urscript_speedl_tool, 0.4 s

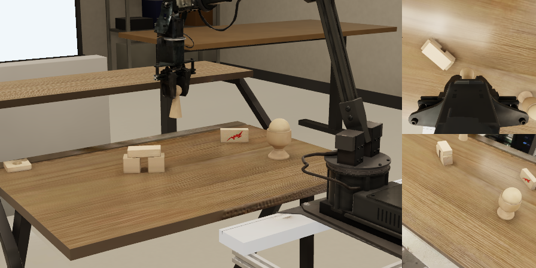R -49 222 1177, -1 100 1, 69 0 73, 19. Camera 366, 0 25 97, 100 1 0

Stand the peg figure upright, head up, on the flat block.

speedl(in_tool([0.029, -0.099, 0.029, 0.00, 0.00, -0.01]), a=5)
rq_move(255)
